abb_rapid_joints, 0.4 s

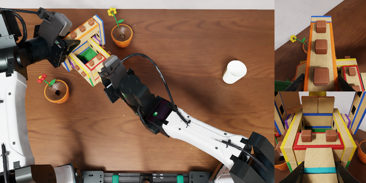R joints 55 93 60 14 10 4, 326 133 246, 69 65 -32, 68 -73 -1, 32. L joints 13 86 89 -52 46 43, 387 217 335, 61 -58 -53, -72 -70 -6, 31. Camera 24 31 901, 34 0 -94, 0 -100 0
T_ROB_R: MoveAbsJ [54.5,93.5,60.5,13.8,9.8,4.2], vmax, fine, tool0;
T_ROB_R: g_MoveTo 32.1;
T_ROB_L: MoveAbsJ [12.9,86.2,88.7,-52.4,46.2,43.1], vmax, fine, tool0;
T_ROB_L: g_MoveTo 31.3;

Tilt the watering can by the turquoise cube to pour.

T_ROB_R: MoveAbsJ [54.5,95.8,62.1,11.8,10.9,3.6], vmax, fine, tool0;
T_ROB_R: g_MoveTo 30.5;
T_ROB_L: MoveAbsJ [13.7,87.6,89.9,-54.8,50.7,43.7], vmax, fine, tool0;
T_ROB_L: g_MoveTo 0.0;
